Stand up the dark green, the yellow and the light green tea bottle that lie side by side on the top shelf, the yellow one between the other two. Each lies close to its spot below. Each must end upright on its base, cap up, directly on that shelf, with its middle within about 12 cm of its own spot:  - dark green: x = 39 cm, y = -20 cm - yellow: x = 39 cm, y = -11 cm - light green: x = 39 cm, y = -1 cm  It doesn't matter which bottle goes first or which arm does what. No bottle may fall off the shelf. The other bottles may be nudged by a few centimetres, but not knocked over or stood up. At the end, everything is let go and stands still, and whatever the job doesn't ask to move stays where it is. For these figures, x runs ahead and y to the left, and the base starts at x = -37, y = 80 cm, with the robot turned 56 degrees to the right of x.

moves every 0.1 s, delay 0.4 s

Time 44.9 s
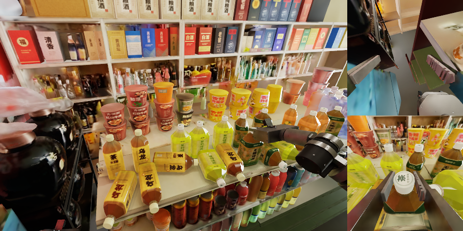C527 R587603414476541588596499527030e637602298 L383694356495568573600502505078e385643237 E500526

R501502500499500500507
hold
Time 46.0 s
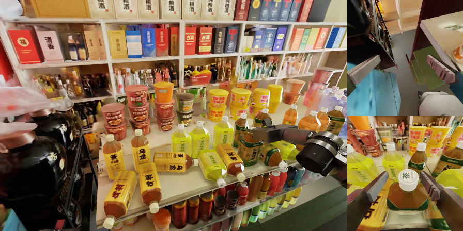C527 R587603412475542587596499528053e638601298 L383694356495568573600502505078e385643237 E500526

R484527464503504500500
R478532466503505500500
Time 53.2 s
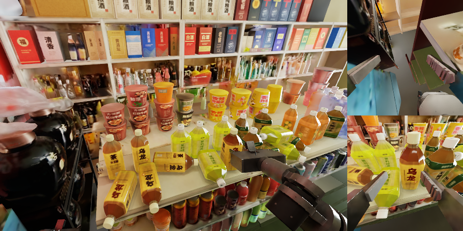C527 R559610381489540591599499513054e607626288 L383694356495568573600502505078e385643237 E500526

R485529474503499500500
R488523479e497509468
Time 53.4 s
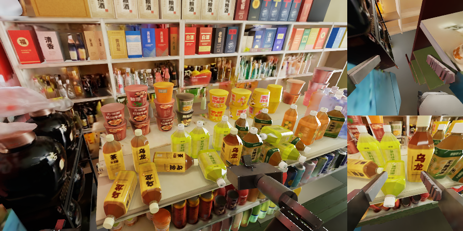C527 R554618373487537592599499514054e607632278 L383694356495568573600502505078e385643237 E500526

R494512489e496505481
R498503497
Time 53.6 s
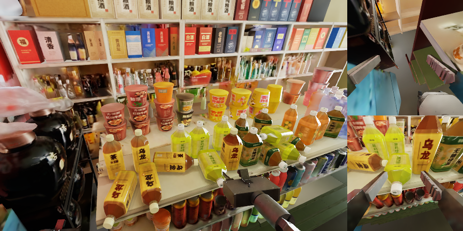C527 R550625366487534593599499514054e608636269 L383694356495568573600502505078e385643237 E500526

hold
hold
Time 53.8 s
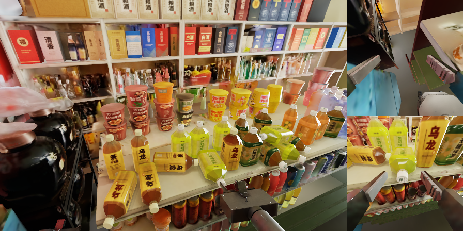C527 R548631361486532594599499515054e608639262 L383694356495568573600502505078e385643237 E500526

hold
R499503505
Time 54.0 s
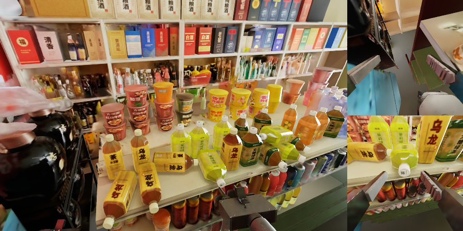C527 R547633359486533594599499515054e608639259 L383694356495568573600502505078e385643237 E500526

R499506510
R499509515501500500494
R498511517501500500494
R498510518500501500494
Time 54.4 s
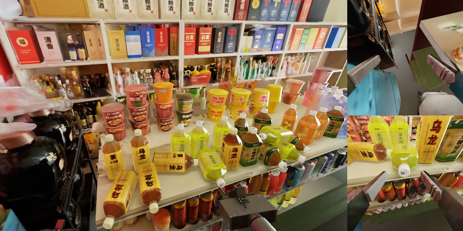C527 R547634359486532594599498515054e607639259 L383694356495568573600502505078e385643237 E500526

R498510518500501500495
R498509515500500500495
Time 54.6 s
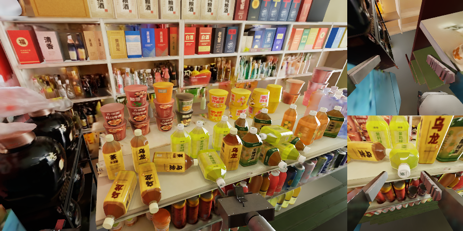C527 R546635362486532594599499515053e607639260 L383694356495568573600502505078e385643237 E500526

R498507512
R499503507500500500460
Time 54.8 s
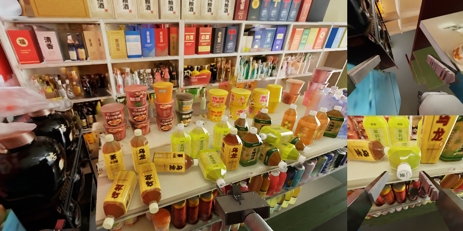C527 R546638366487532594599499515049e607639262 L383694356495568573600502505078e385643237 E500526

R500500503500500500460
R500500501500500500471
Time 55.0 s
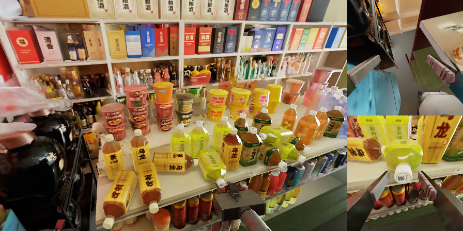C527 R545640369487532594599499514045e606638264 L383694356495568573600502505078e385643237 E500526

R500500501500501500471
R500500501500501500471
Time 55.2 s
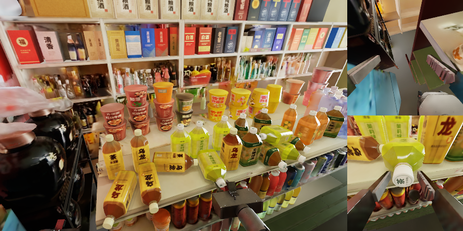C527 R545641371487532594599498514037e606638265 L383694356495568573600502505078e385643237 E500526

hold
hold
